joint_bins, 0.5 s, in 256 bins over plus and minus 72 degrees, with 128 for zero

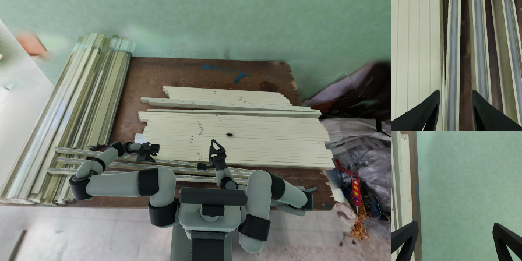R joints -16 57 -83 -142 -72 58 19, 349 -24 264, 93 35 11, -10 -4 99, 76. L joints -41 87 -62 -103 18 -16 -55, 331 290 117, -3 -54 -84, -100 5 0, 34. Camera -149 43 1185, 53 2 -85, 4 -100 0

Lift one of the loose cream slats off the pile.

140 124 138 130 114 121 128 217 131 127 130 134 130 122 125 89
